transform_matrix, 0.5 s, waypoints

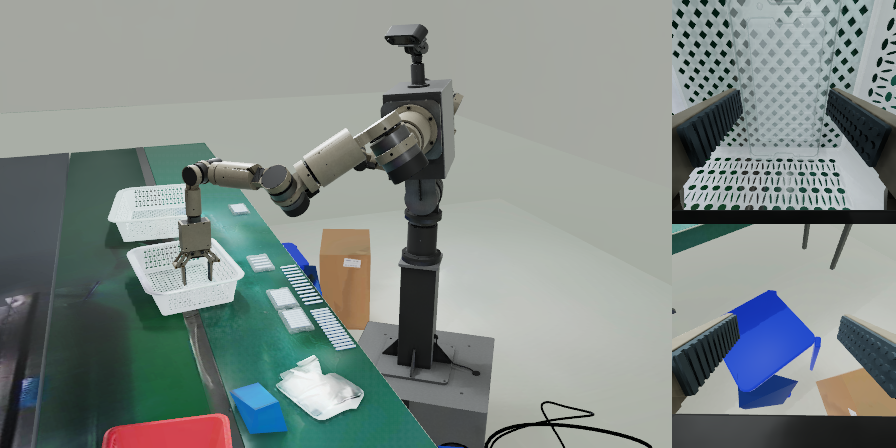R 581 -436 14, 76 -2 -65, -3 -100 -1, 76. L 581 541 47, 2 1 -100, -74 -67 -2, 66. Base. Head 50 48. Camera -254 2048 832, 25 -90 -34, -96 -27 0
right matrix: 0.654 -0.033 0.756 0.581 -0.032 -0.999 -0.016 -0.436 0.756 -0.014 -0.654 0.014; gripper: 0.076
left matrix: 0.671 -0.741 0.023 0.581 -0.742 -0.671 0.010 0.541 0.008 -0.023 -1.000 0.047; gripper: 0.066
base: 0.000 0.000 0.000
head: 0.877 0.839

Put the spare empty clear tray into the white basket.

left matrix: 0.671 -0.741 0.022 0.580 -0.741 -0.671 0.007 0.540 0.009 -0.021 -1.000 0.027; gripper: 0.056
